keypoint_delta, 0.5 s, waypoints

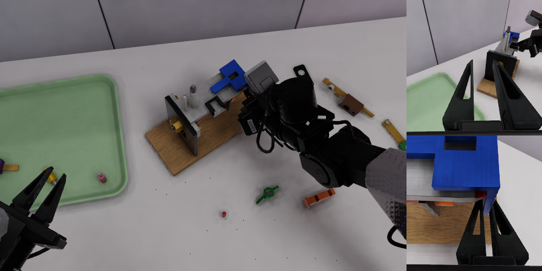R 87 823 404, -46 48 75, 81 -12 57, 6. L -210 655 185, 46 0 89, 89 0 -46, 19. Camera 912, 0 93 36, 100 0 0

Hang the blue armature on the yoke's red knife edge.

R501503498505503502495504495 L500500500504500498496501502
